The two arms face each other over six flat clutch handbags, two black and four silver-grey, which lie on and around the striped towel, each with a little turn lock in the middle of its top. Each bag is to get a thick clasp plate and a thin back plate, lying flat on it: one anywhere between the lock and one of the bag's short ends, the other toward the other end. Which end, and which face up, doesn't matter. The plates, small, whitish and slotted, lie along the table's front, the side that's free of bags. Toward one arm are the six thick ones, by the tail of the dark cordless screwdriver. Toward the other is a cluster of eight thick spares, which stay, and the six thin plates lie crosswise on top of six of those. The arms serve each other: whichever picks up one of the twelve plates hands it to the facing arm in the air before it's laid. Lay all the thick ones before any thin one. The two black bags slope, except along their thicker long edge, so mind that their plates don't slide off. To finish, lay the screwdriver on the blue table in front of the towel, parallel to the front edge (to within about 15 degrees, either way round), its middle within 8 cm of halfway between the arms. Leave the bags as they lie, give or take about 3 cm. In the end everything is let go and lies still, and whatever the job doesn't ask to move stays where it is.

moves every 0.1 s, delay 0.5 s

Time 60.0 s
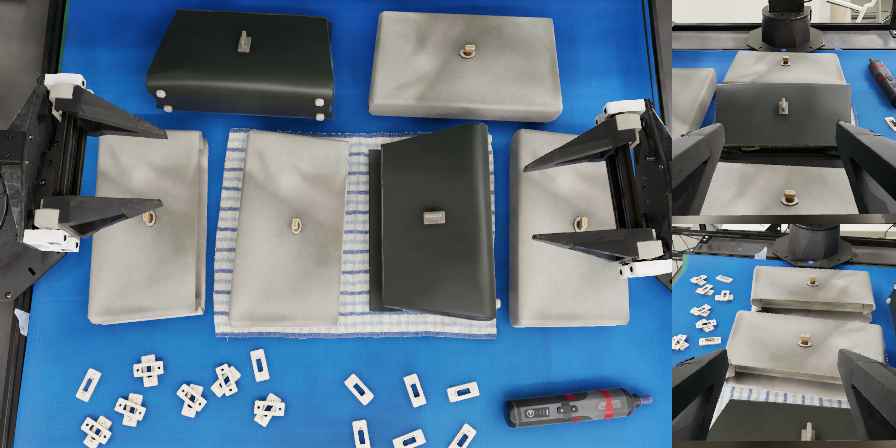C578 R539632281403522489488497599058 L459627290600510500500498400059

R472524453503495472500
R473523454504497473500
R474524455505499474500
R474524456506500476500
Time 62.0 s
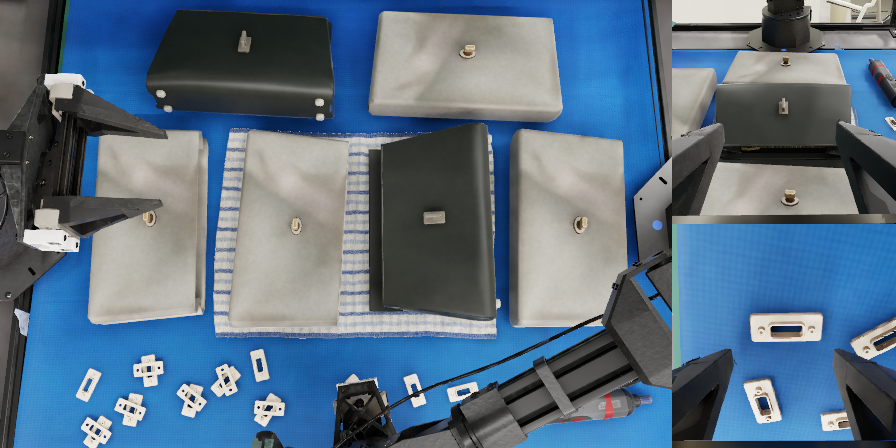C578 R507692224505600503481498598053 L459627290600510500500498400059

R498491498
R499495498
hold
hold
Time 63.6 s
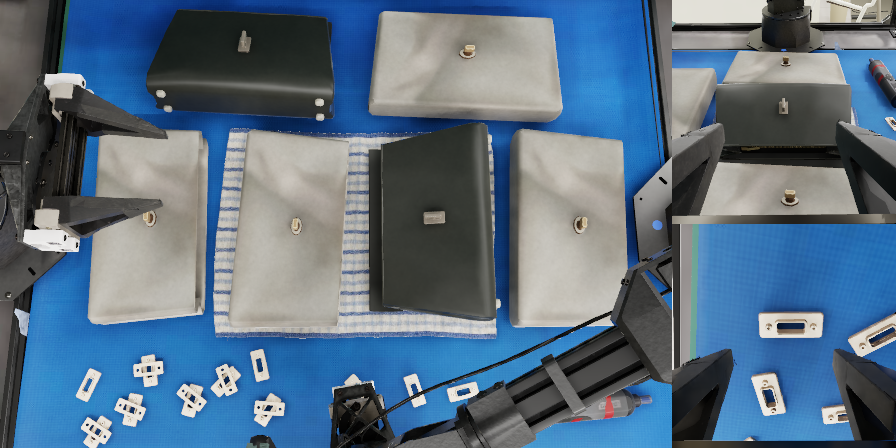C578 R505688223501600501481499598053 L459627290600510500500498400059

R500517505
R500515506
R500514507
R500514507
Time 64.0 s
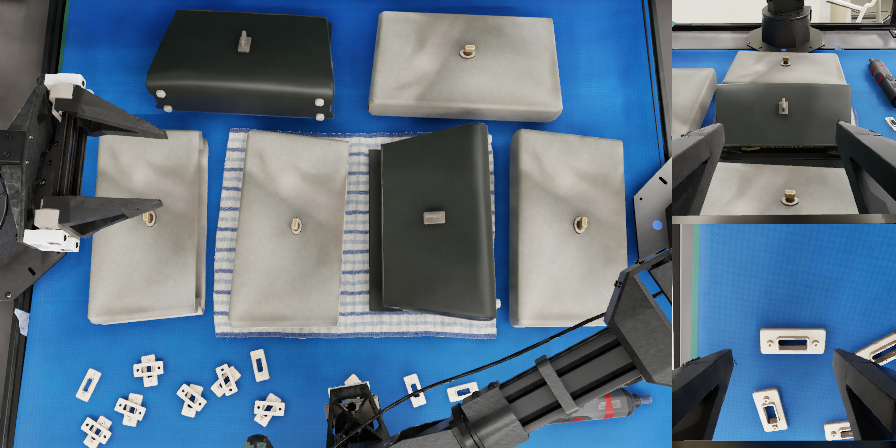C578 R504690222500600500481500598053 L459627290600510500500498400059

R500514506
R501511505
R500506503
R500503502
R500502501
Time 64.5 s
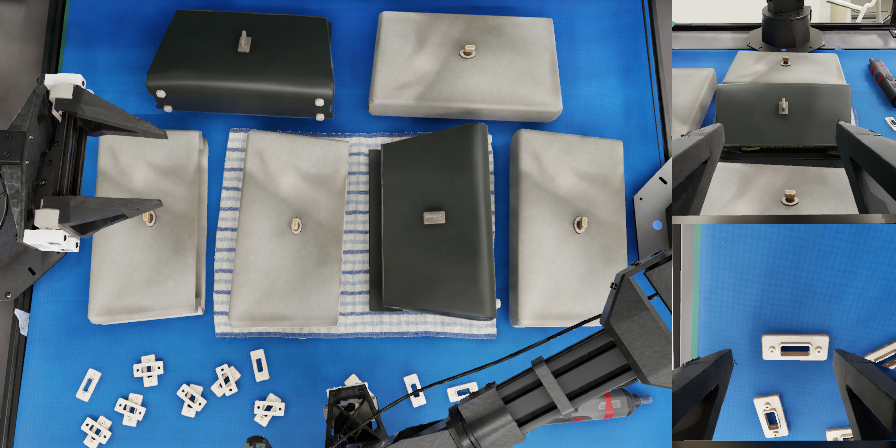C578 R504692222500600500481500598053 L459627290600510500500498400059

hold
hold
hold
hold
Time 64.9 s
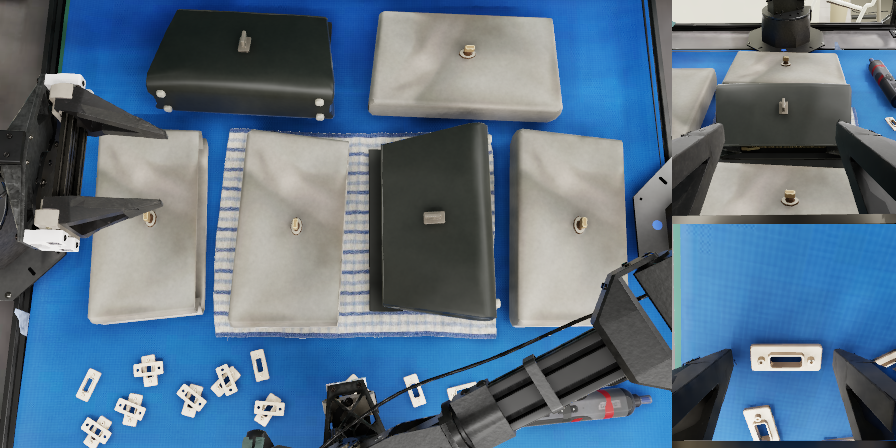C578 R504694223502600501481499598053 L459627290600510500500498400059

hold
R500500500500500500474
R500500500500500500474
R500500501501501500485
R500499500500500500490
R500500499500500500490
R500500500500500500490
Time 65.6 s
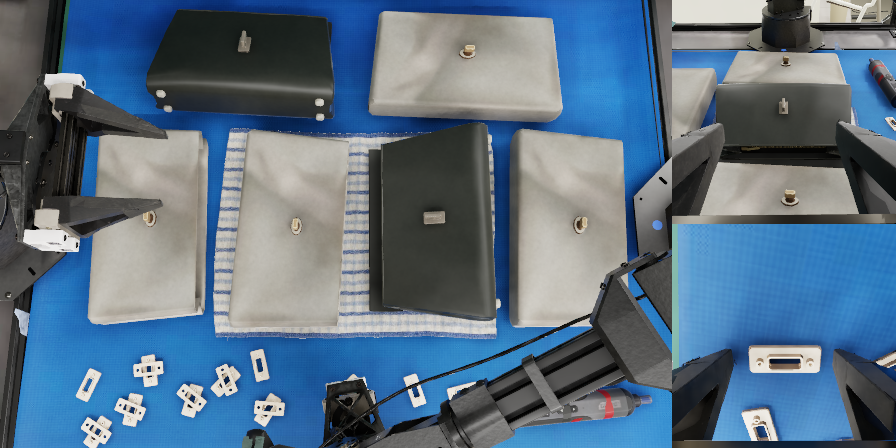C578 R504695223502600501481499598047 L459627290600510500500498400059

R500486501 L502502500
R500473502500499501490 L504503500
R497455513496492510490 L508507500500500499500
R494438523492484519490 L511510499
R493440533492480525490 L512512500500500499473
R494452540493479527490 L512512500500500499473
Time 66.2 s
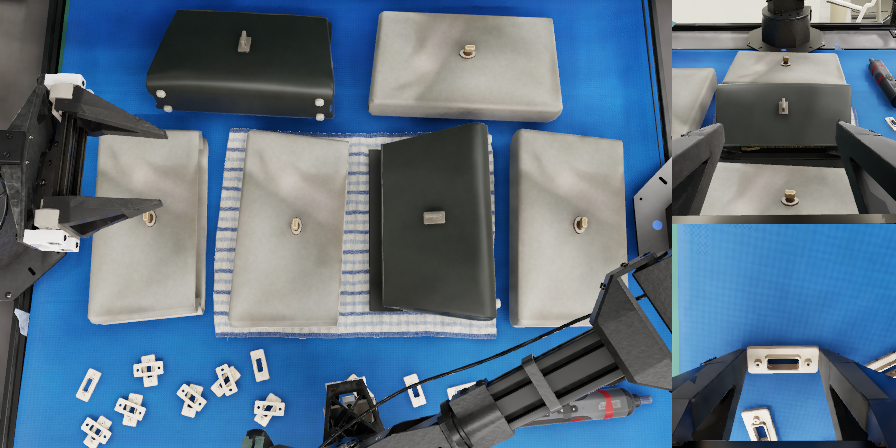C578 R504695223502600501481499598038 L459627290600510500500498400059

R496463542497479529490 L512513500501500500485
R496466541499479531490 L511513500
R497469540503480532490 L512512500500500499500
R496471541505481533490 L512511500
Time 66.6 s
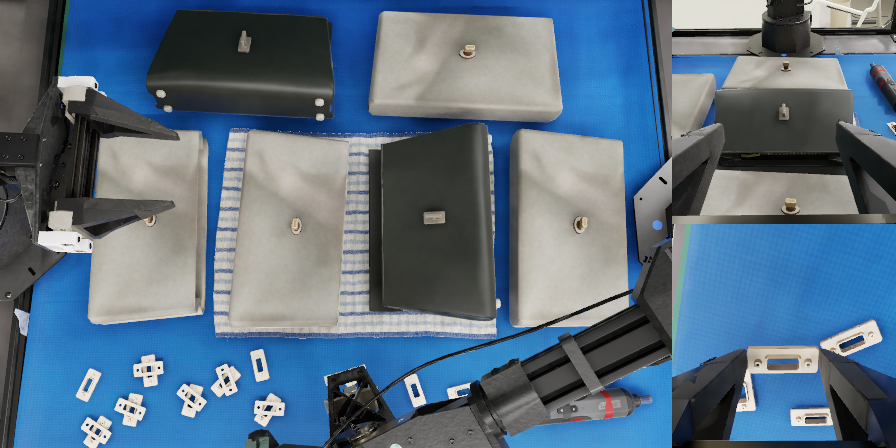C578 R503683228491600496467501594038 L463628290600508500500498400053

R497473541509483533490 L512511500
R496474542511486533490 L512511501500500499500
R497476540514487532490 L513510501
R497478541516490532490 L514509502500499498500
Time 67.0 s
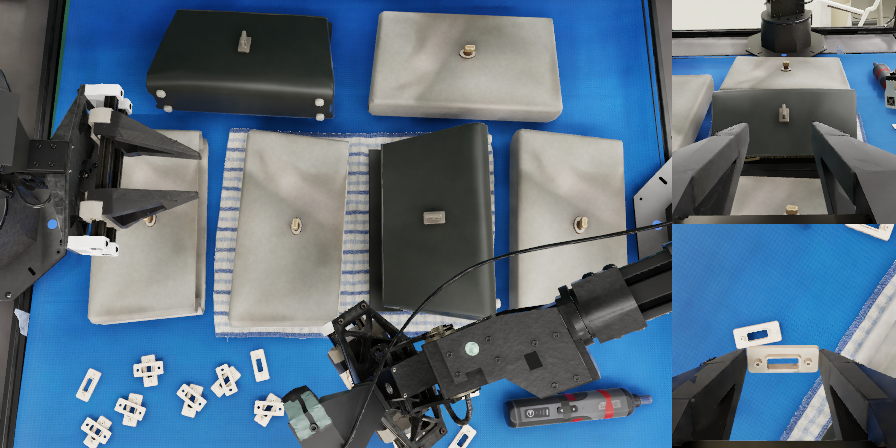C578 R501671240465593486445491583038 L466631290600507500500499400033

R497478540519493532490 L515508502500499497500
R497480539521494531490 L517506502500499497500
R496480540522498530490 L518504501500500497500
R496482541523500528490 L518505501500500497500
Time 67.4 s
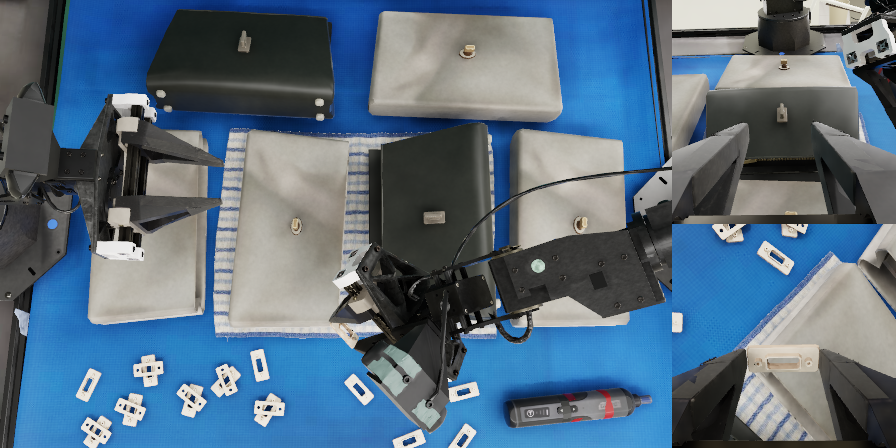C578 R498662254435574481435460565038 L471636289600506499499500400032

R496483540525502527490 L520504501500500497500
R495486539525504526490 L521504502500499497500
R493494532521505520490 L518502502
R491497526517505515490 L515499502
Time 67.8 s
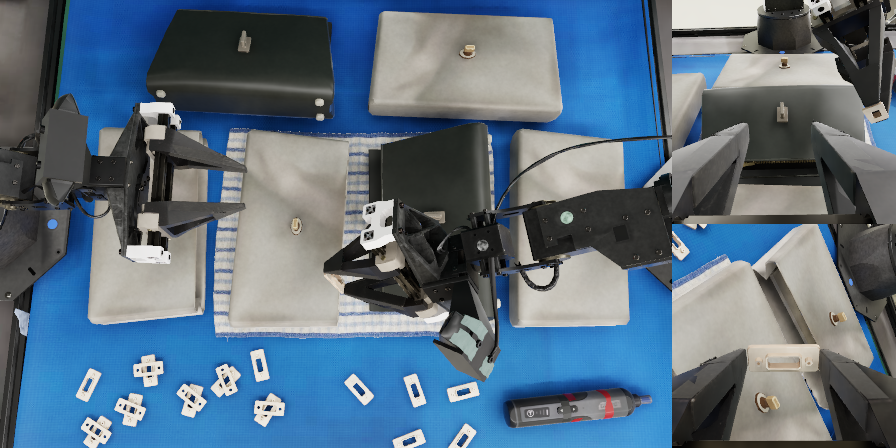C578 R496653269411544486454420538038 L477641289600505499499500400032

R495503515509503508490 L509497502
R498504506503501503490 L504496502
R499504502 L502495501
R499504501 L501496501
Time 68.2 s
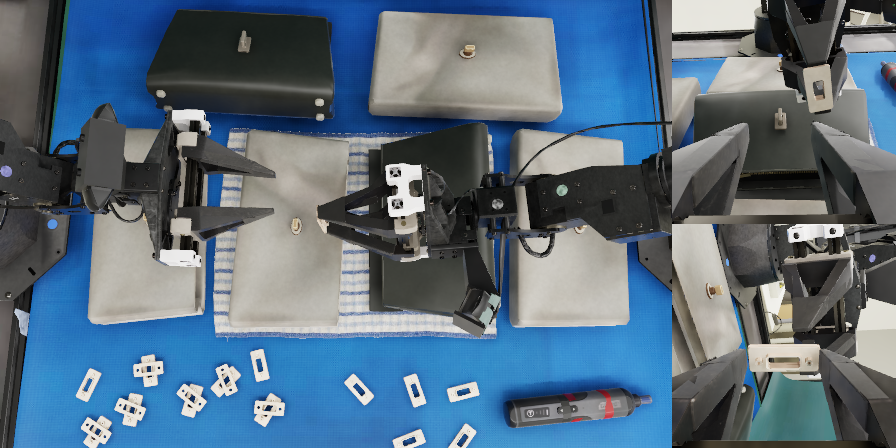C578 R493645282401513495487401509038 L483644289600504499498501400032

R499504501 L501495502
R499504501 L500496501
R500503502 L500496501
R500502502 L500496501
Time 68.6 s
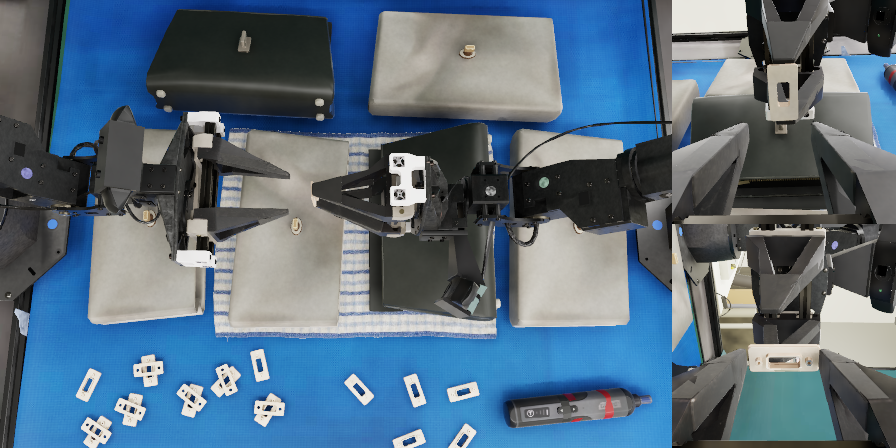C578 R491644286400503498497400498038 L486645289600503499499500400032

L500496502
L500496501
L500497501
hold
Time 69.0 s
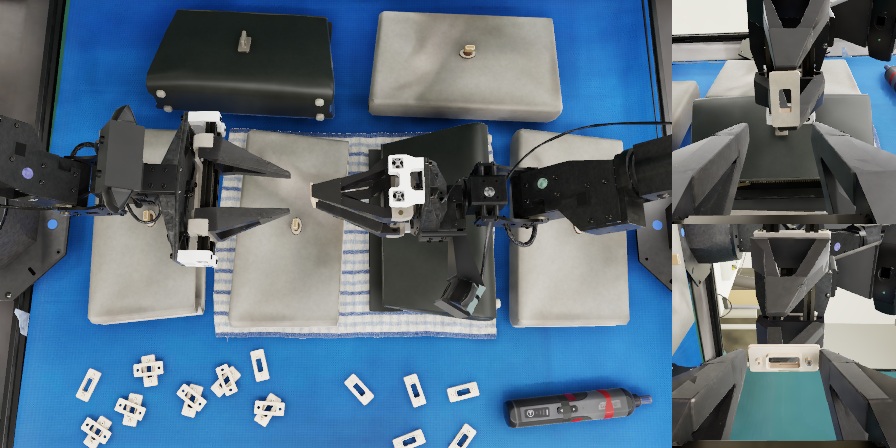C578 R491645286400503498497400498038 L486645289600503499499500400032

hold
hold
hold
hold
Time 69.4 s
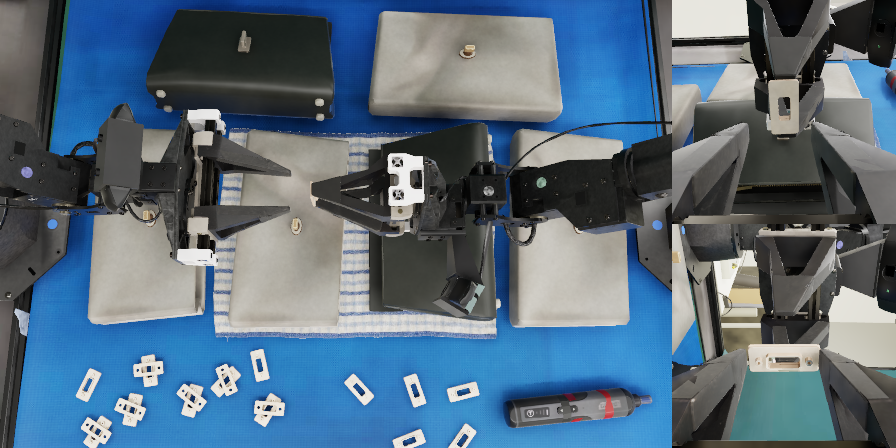C578 R491645287400503499497400498038 L486644289600502499499500400032

L506500497500501500500
L511501494
L515501494
L515503494
L513504497
L510504498
L505505499
L503503499
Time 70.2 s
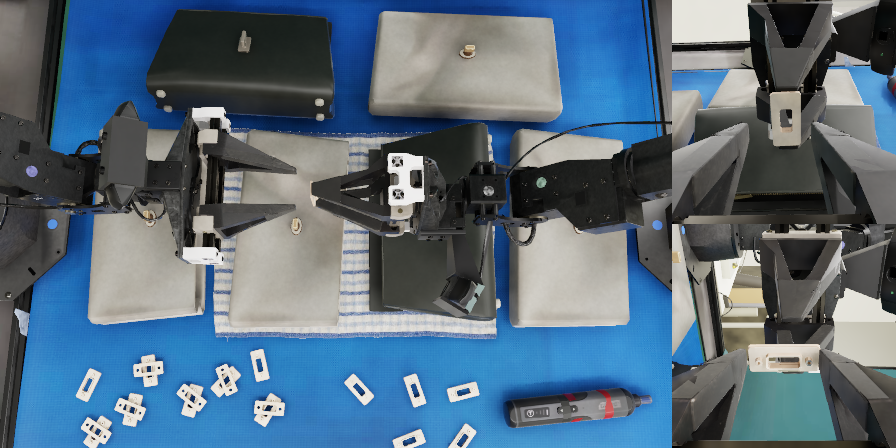C578 R491645287400503499497400498038 L489643290600501500500500400032

L502503500
L502503499
L501504500
L501504500
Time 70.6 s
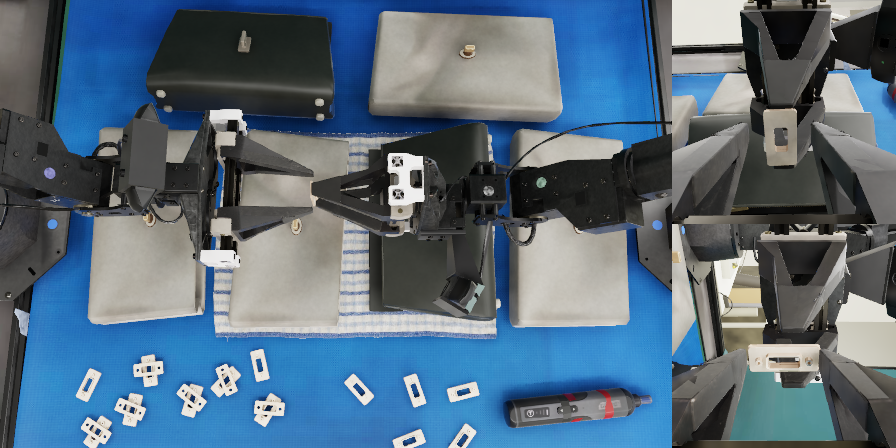C578 R491645287400503499497400498038 L492642289600501499499500400032

L501503500
hold
hold
hold
hold
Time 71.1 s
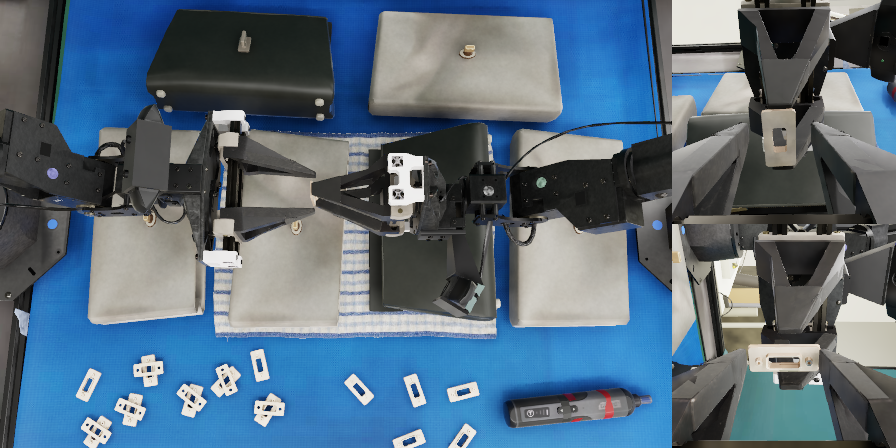C578 R491645287400503499497400498038 L493643289600501499499501400032

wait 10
L499501500500500500475
L499501499500500500475
L499501499500500500488
L500500499500500500492
L499500499500500500492
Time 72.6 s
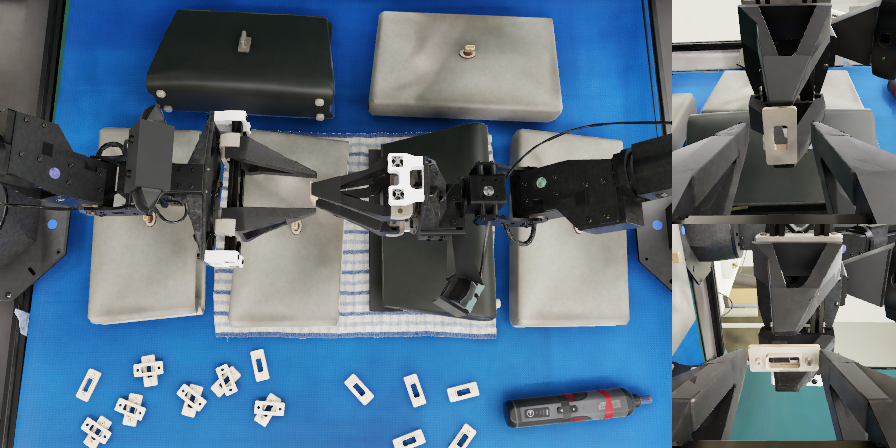C578 R491645287400503499497400498038 L493643289600502499499500400032

L500500499500500500492
R500499499500500500516
R500500499500500500516
R500500499500500500511
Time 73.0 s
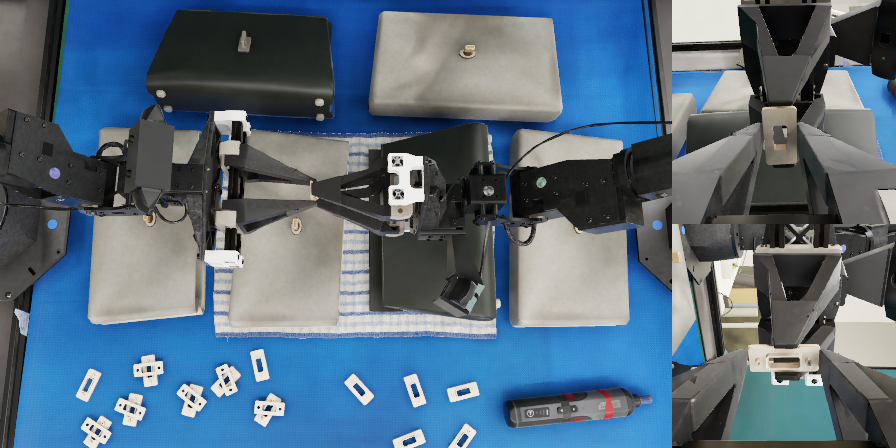C578 R491645287400503499497400498038 L493643289600502499499500400016

hold
hold
hold
hold
R508502494500499496500 L491502503500499503490
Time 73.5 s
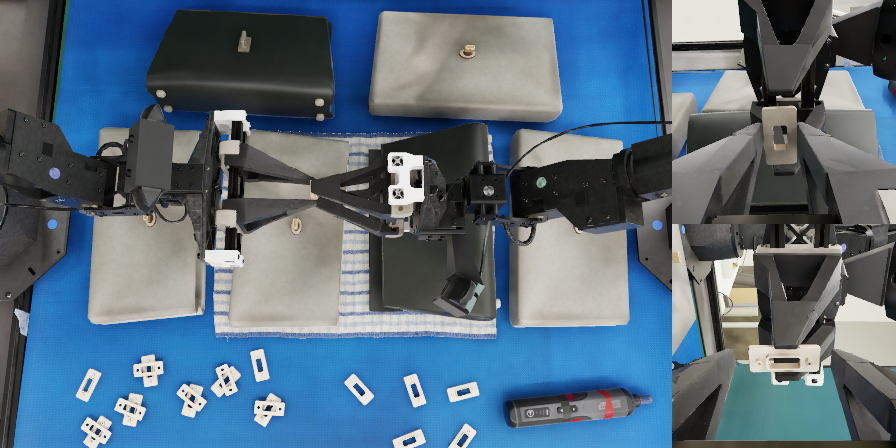C578 R491645287400503499497400499052 L493643289600502499499500400016

R517504487499497492500 L482502508500498507490
R523505473498493484500 L474504515500496514490
R525506461497491478500 L471504521500494518490
R524510455498490475500 L471507526499493521490
R522511454498490474500 L472509526499492522490
R519512455499490473500 L473509527498491524490
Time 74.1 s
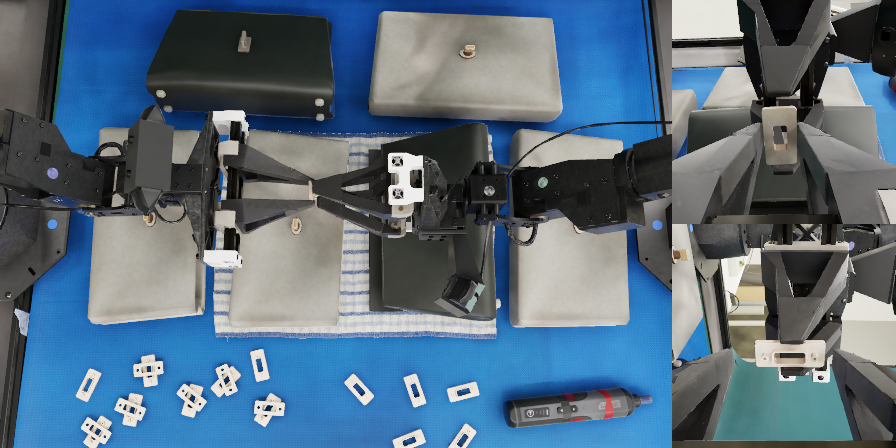C578 R492647287400506499494400499052 L492644289600504499499500400016

R516509456499491474500 L475508526497491524490
R515509455501491473500 L477505529496490524490
R515510453502491473500 L477505530496490525490
R515512452505491472500 L476505531495489526490
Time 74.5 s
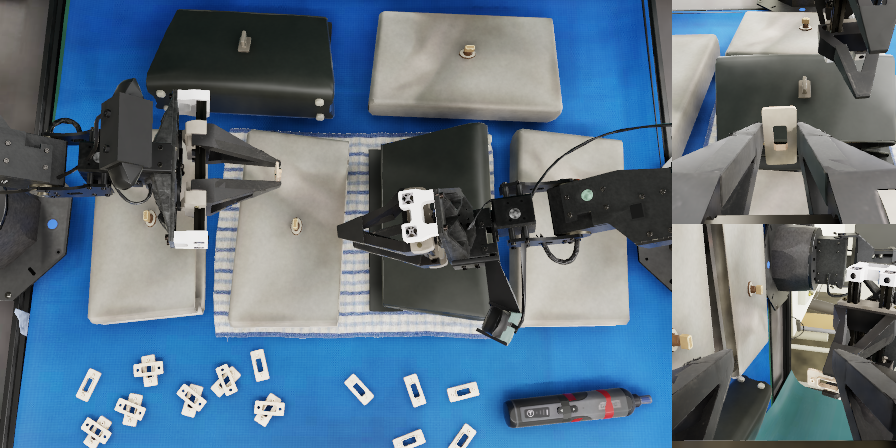C578 R500651275406534490466406498052 L483646295597525505505501400016

R516519452506491470500 L475506532494488527490
R515522451508491470500 L474506534492486529490
R515523452509492470500 L473509536490485530490
R515525451510493471500 L472512537488484531490
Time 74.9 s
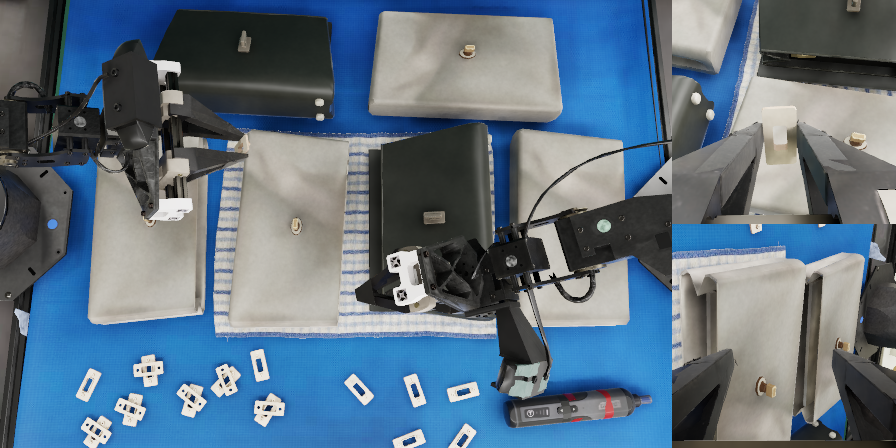C578 R507657261425564481437423493052 L473650304583554514516501401016

R515527451512493472500 L471513537487484531490
R514534453513493474500 L471517536485484531490
R513538455513493476500 L471519536484483531490
R510537468510495483500 L477522529487487524490
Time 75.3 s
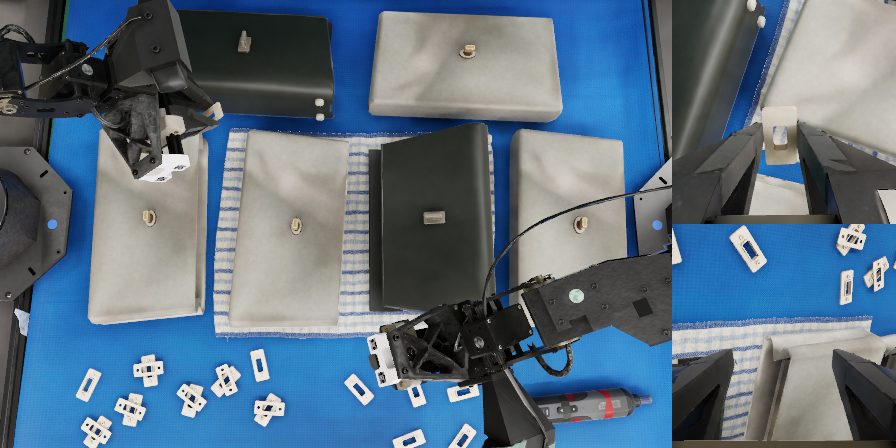C578 R513665245455588482415452480052 L463654315557580518529501404016

R507534479506497489500 L484524522490490517490
R502518489503498495500 L492515512495494509490
R499504494 L496505507498496504490
R499495495 L499498504
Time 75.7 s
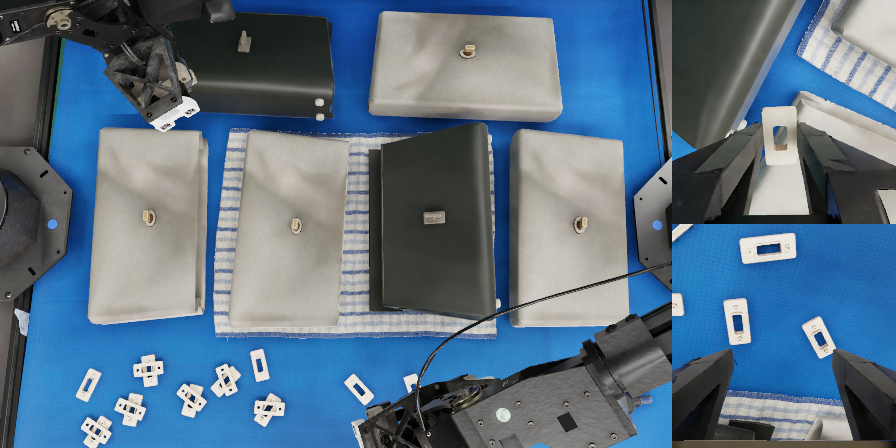C578 R518675231485599492406483470052 L453659325524596512545500411016

R499493496 L500497503
R500494496 L500497502
R500494496 L499497503
R500495496 L499497503
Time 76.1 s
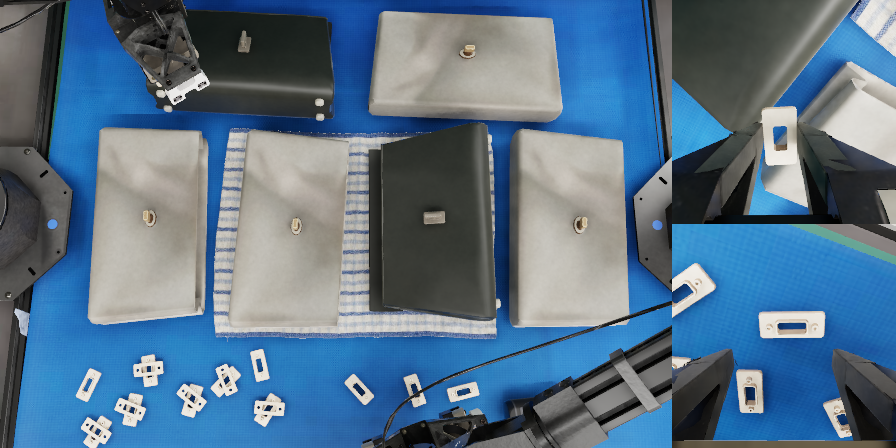C578 R521689223502600502406503465052 L446668333499600500556500417016

R500496498 L499499502
R500497499
R499497500
R498497499
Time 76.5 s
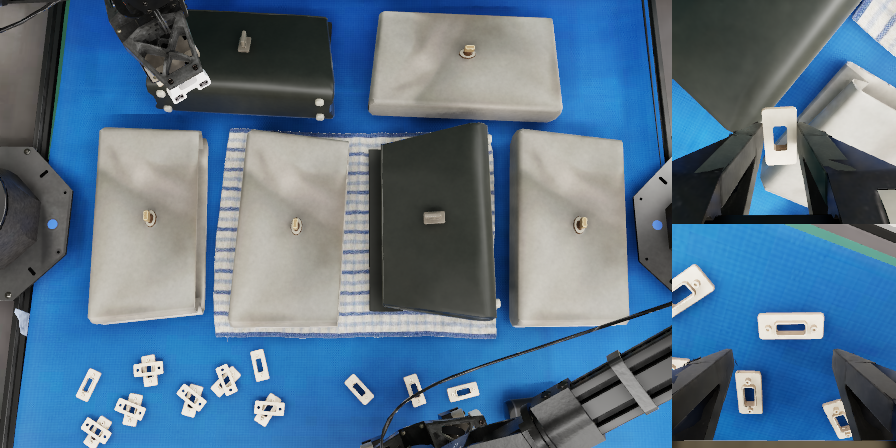C578 R521689223503600503406503465052 L446668333498600499556500417016

R499497499
R500498500
hold
hold
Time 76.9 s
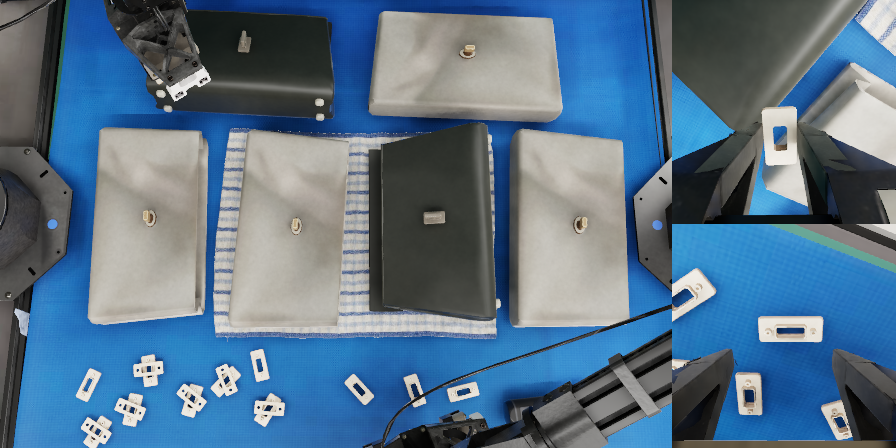C578 R521688222502600503407503464052 L446668333498600499557501418016

hold
R500498500
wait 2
R501505499 L507501505
R502513497500499500500 L514502510
R501517498 L512509510
R502522499 L508514506
R502523501 L505516504
R502522502502500498500 L504516503
R503518503 L502514503
R503516503502500497500 L501512501
R504514503502500497500 L499509500
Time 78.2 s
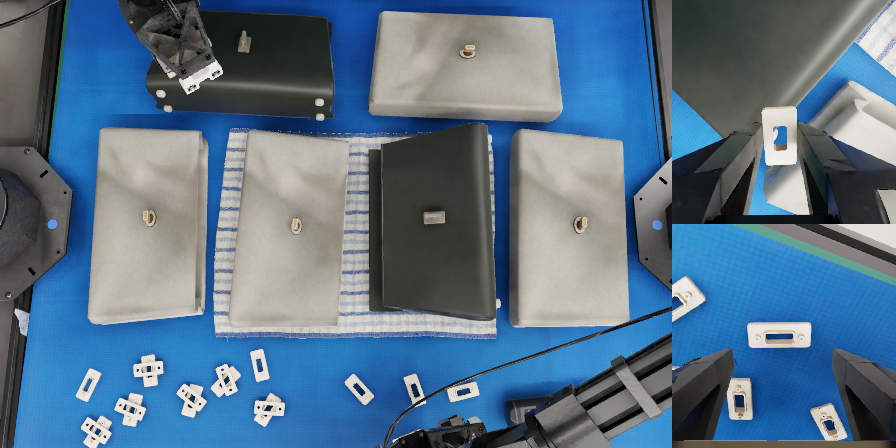C578 R520689221500600501407500464052 L450669336499600500557501418016

R504513503501500497500 L498506499
R504512503 L498505499
R504512503502500497500 L497505499
R503510504 L497505498
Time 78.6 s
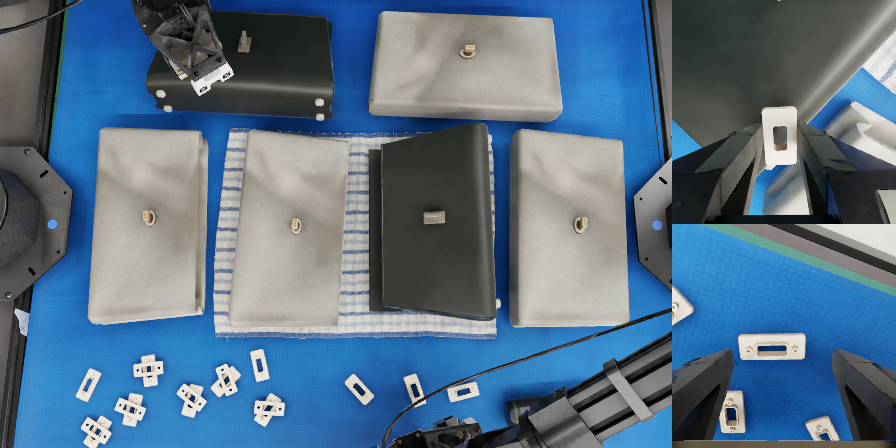C578 R519691220499600501407499463052 L452672337499600500557501418016

R502506502 L498504499
R501503501 L498504499
L498503499
L497503498
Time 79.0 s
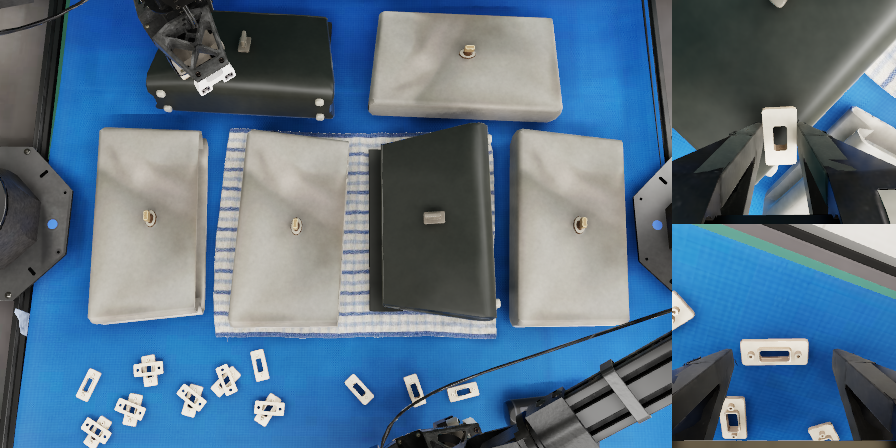C578 R519693220500600501407501464052 L452673338499600500557501418016

L498501499
L499501499
hold
hold
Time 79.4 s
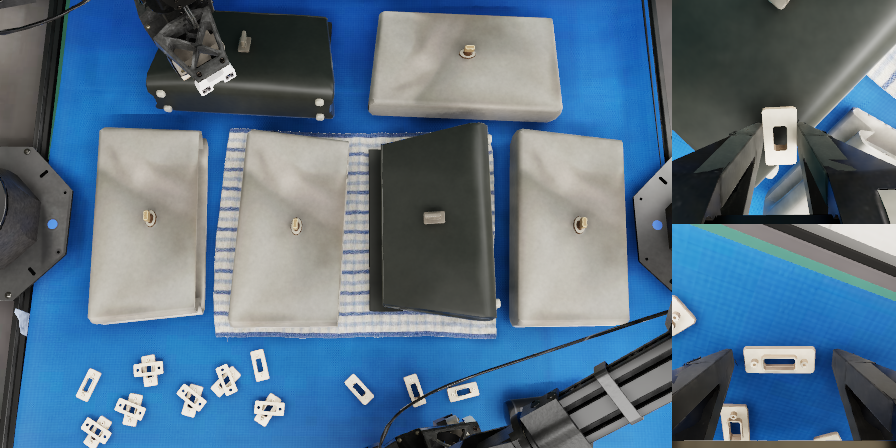C578 R520694221502600502407502464052 L452674338499600500557501418016

R499500501500500501474 L500500500500500500516
R500500500499500500474 L500500500500500500516
R500500500499500500485 L500500500500500500512
R500500500500500500489
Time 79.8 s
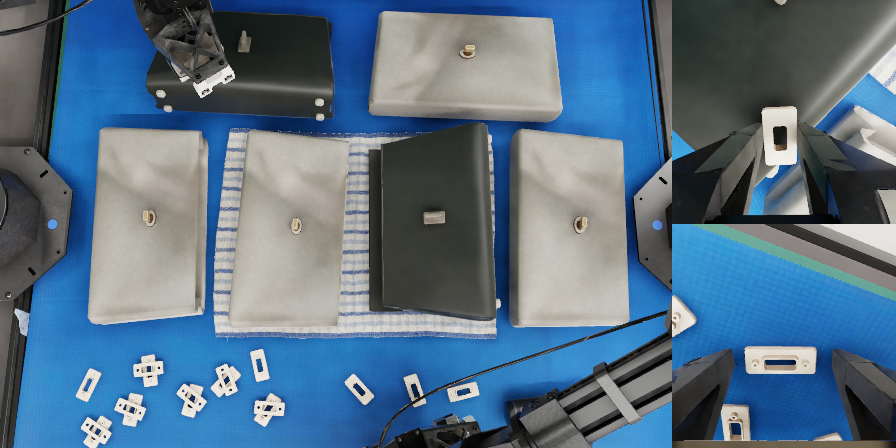C578 R520695221502600502407503464052 L451674338498600500557501418016

R500499500500500500489
R500499500500501500489
hold
R499487501 L502489496502502497500
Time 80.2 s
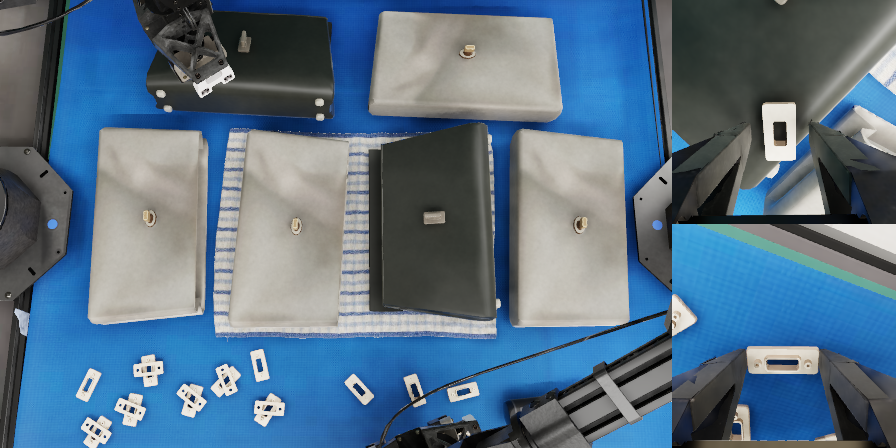C578 R520695221502600502407503463038 L451674338498600500557501418031

R500474501499500501490 L505479493504503494500
R494456511494502509490 L511468482509507484500
R487439519489503517490 L517463472514511476500
R483440532486505523490 L522465466516514471500
R480447541485507526490 L523469465516514469500
R480455544486508529490 L523473465515514469500
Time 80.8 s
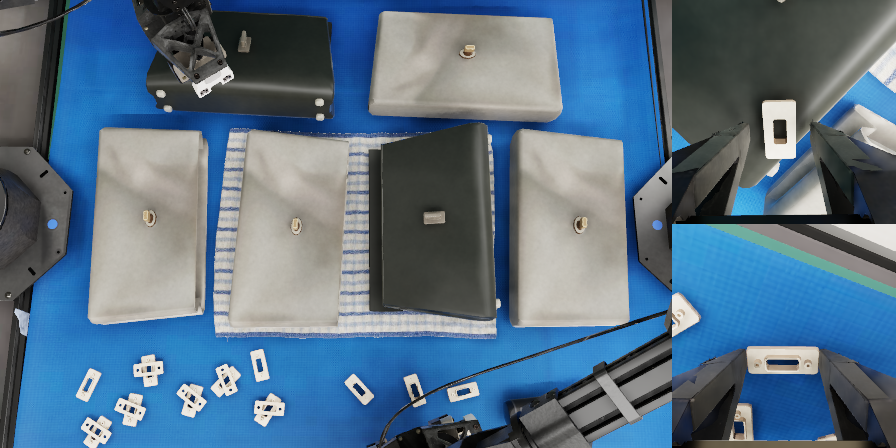C578 R521694221503600503407504463038 L451673337499600500557501418032

R481459544486508530490 L522475465514514469500
R481462543488508531490 L522477466512513469500
R481464545489509531490 L522479467510513469500
R481466544490509531490 L521480468508512469500
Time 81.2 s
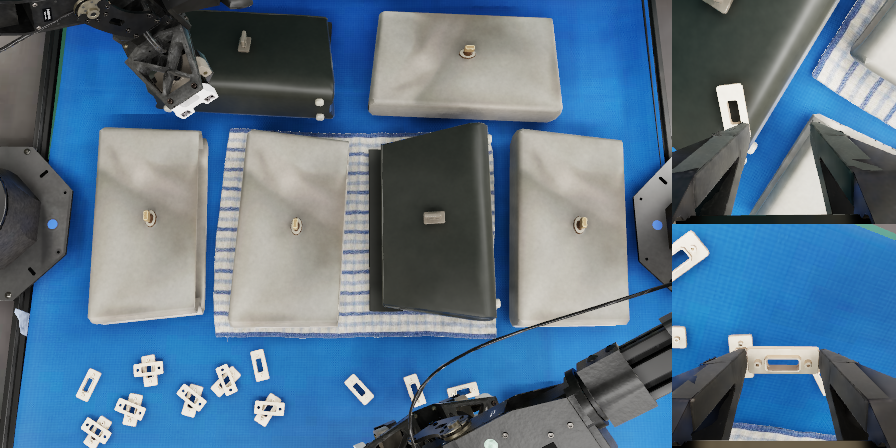C578 R519681226490599494407488465038 L456663331522597513549500413032

R481467545492509532490 L520481468507511470500
R482468544493509531490 L519482470506510472500
R483469543494509531490 L519483470505510473500
R483469542495509531490 L518485472504510474500
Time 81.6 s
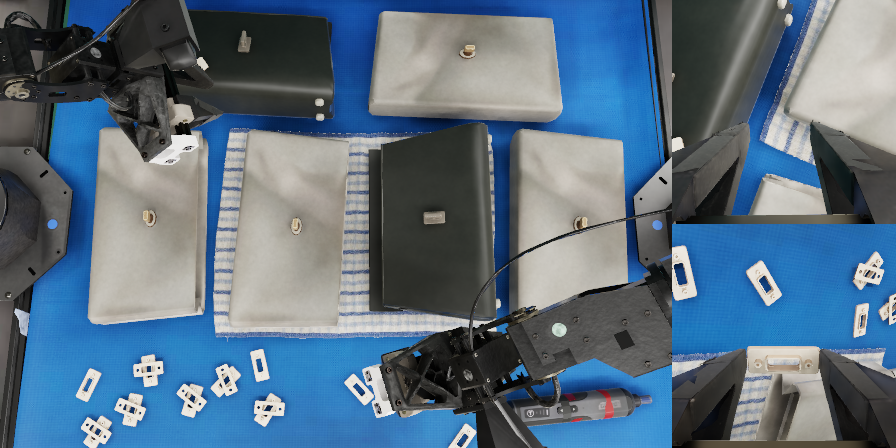C578 R512667242452586480417449478038 L465654318562575521531501405032

R482470544496511530490 L517488472503510476500
R483470543497511530490 L516488473502509477500
R484473543499510529490 L516488473502509478500
R482478544500511528490 L516490475501508478500
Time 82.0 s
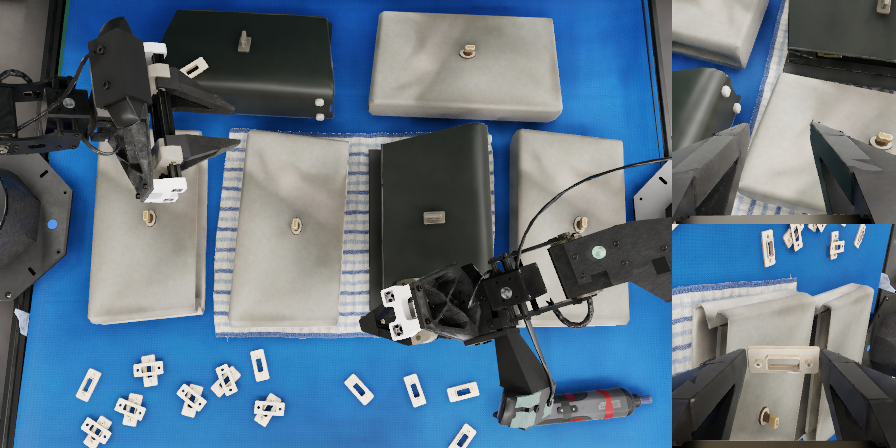C578 R506657257424561478440421490038 L472648307587547517519501402032

R481479543501511528490 L517490475501507479500
R481482537501509524490 L517491478500506482500
R481485530501507520490 L517493482500505485500
R486488519500505512490 L513493489500503491500
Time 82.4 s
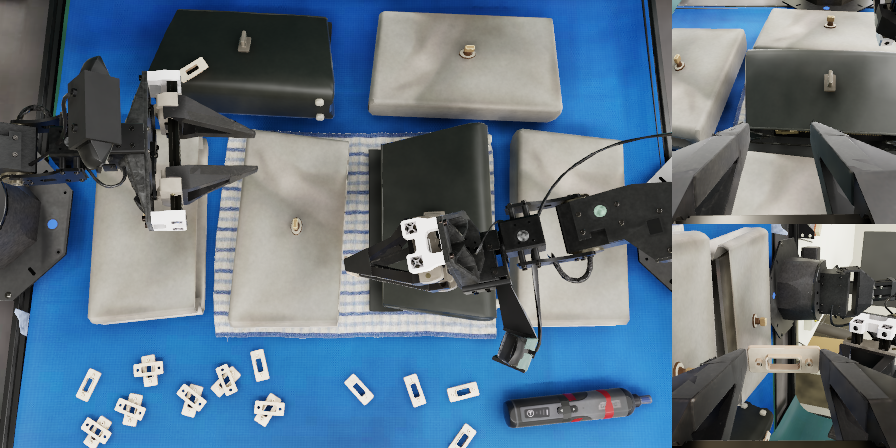C578 R500647270405528486472404498038 L478642299598518509509501400032

R491491510500502507490 L507494494500502495500
R495495504499501503490 L504495496
R496496504 L503496497
R497495503 L503496497
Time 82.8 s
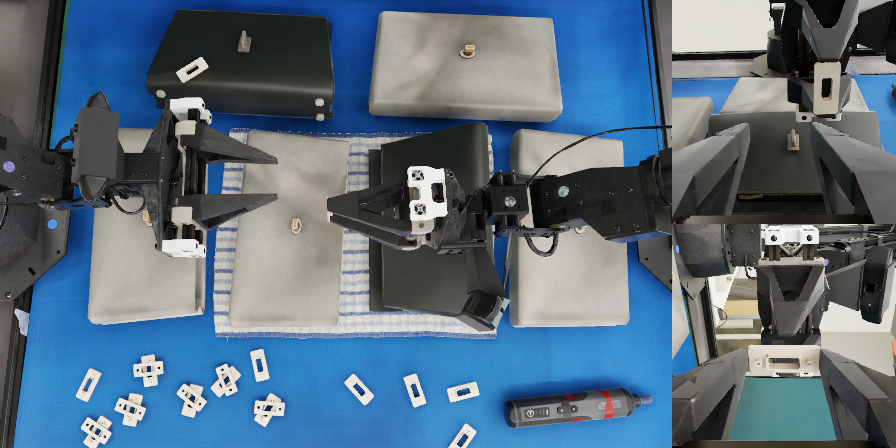C578 R495641282400501495499400499038 L483640292600498501501501400032

R497496504 L503496496
R498498503 L503497496
R498499502 L501499498
R499499501
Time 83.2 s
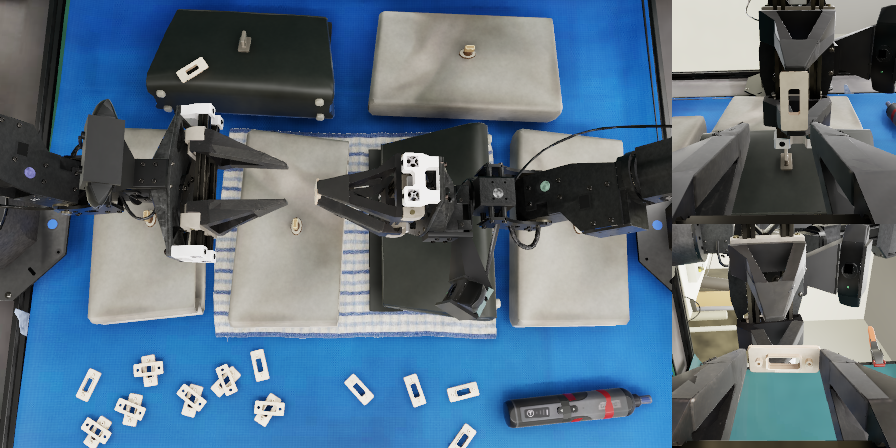C578 R492639286400492499508400498038 L486639290600491500500500400032

R500498502
hold
hold
hold
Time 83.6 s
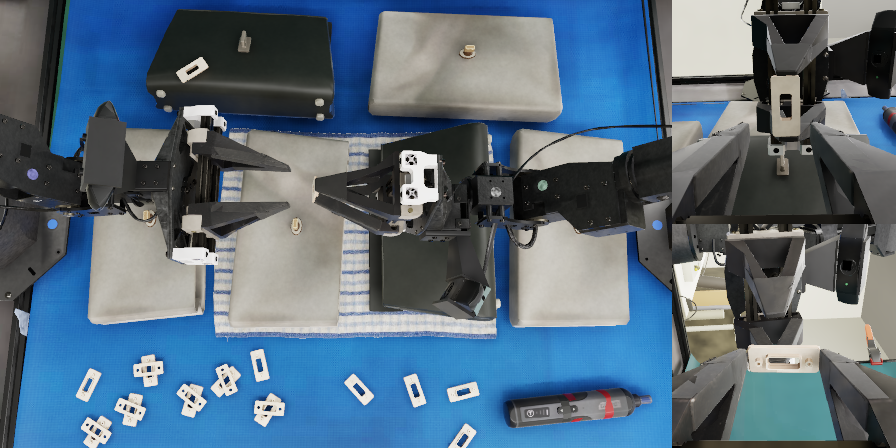C578 R491639286400491499509400498038 L487638289599490499499501400032

hold
hold
hold
hold
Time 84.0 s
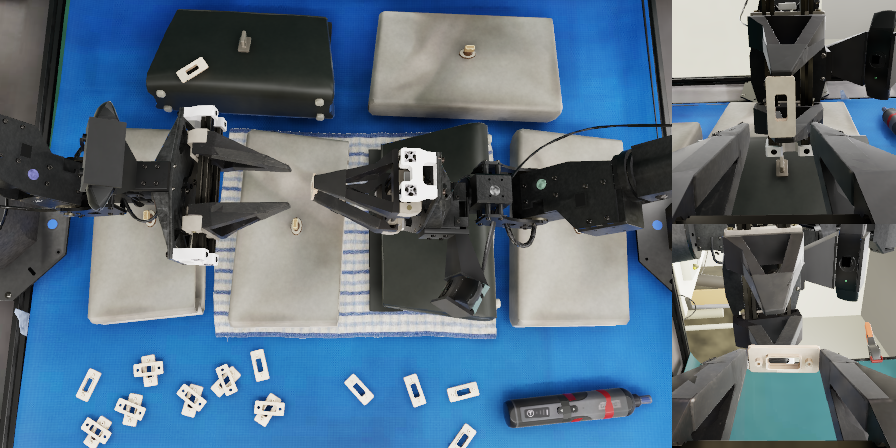C578 R491638287400491499509400499038 L487638289599489499499501400032

L506499500
L512499499
L514499500
L514499500
L511499500
L508500500
L504500500
hold
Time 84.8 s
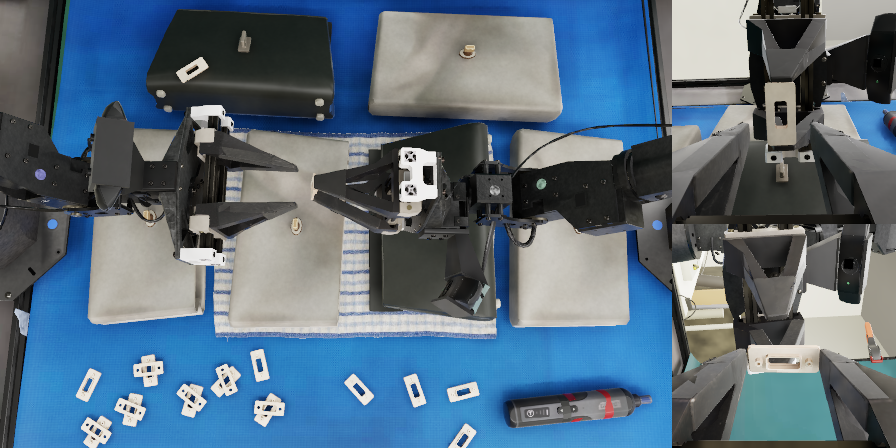C578 R491638287400491499509400499038 L489638289599489499499501400032

hold
hold
hold
hold
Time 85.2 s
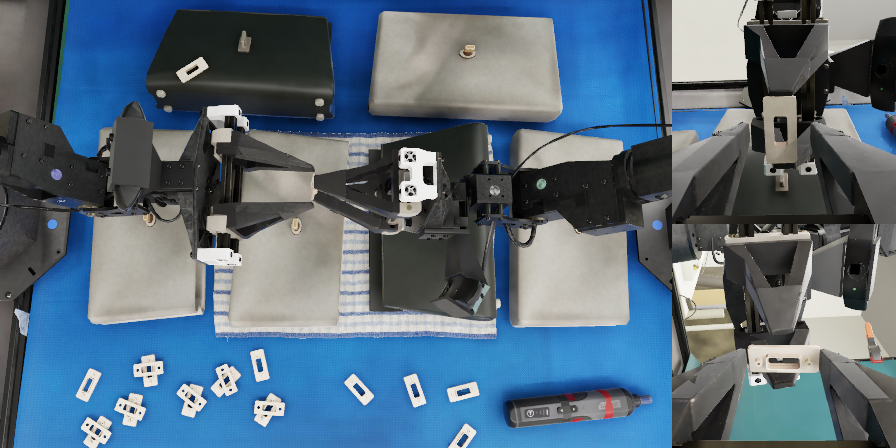C578 R491639287400491499509400499038 L493637289599489499499501400032

L500500500500500500476
L500500500500500500476
L500499500500500500488
L500500500500500500492
L500500500500500500492
L500500500500500500492
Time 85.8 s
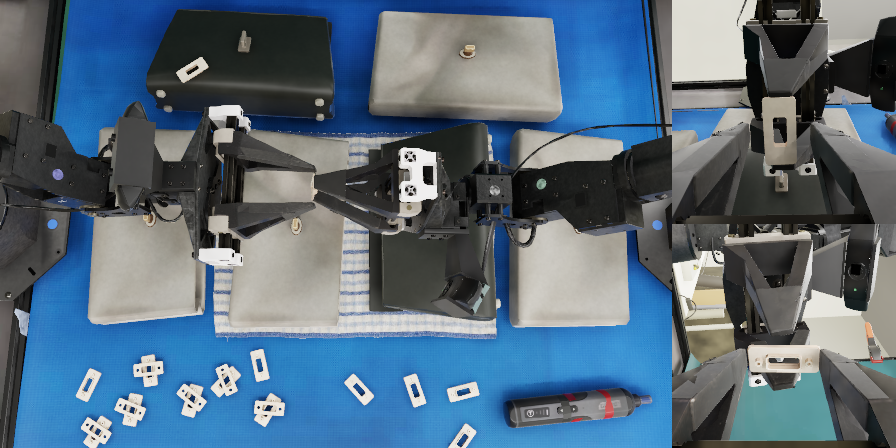C578 R491639287400491499509400499038 L493637289599489499499501400026

R500500499500500501516
R500500500500500501516
R500500499500500500511
R500502500
R500502500 L500498500
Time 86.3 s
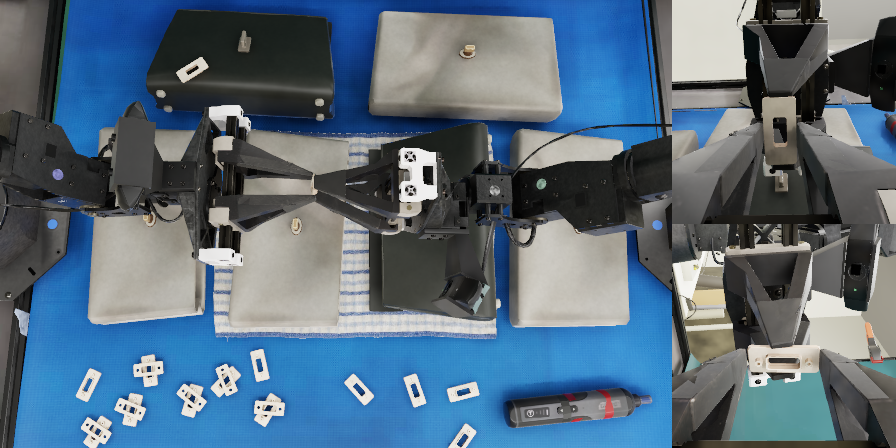C578 R491639287400491499509400499038 L493637289599489498499501400016

hold
hold
R507504494497498496500 L497502505500498503490
R513508489495496491500 L495505510500497507490
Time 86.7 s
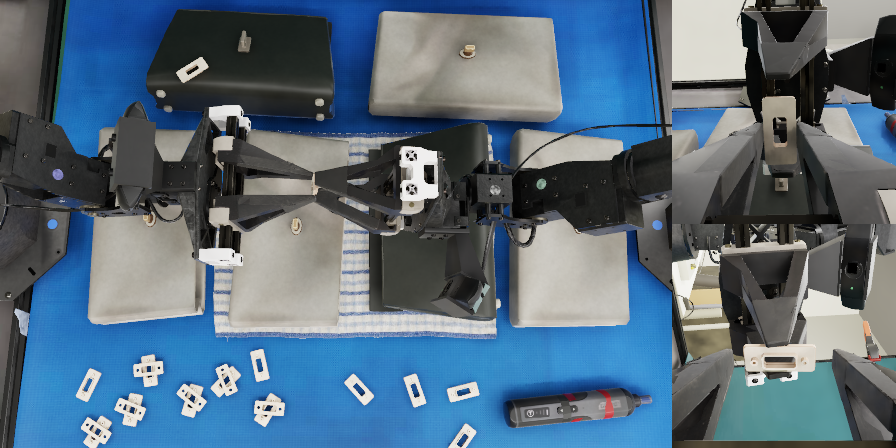C578 R491638287400490500510400499052 L493637289599490498499501400016

R516512481489495483500 L499509521500495514490
R516516473485493477500 L504512529500493519490
R515519468484494474500 L510513533499491522490
R513520468485495473500 L514512533498491522490
R510521468485496472500 L517512532497492523490
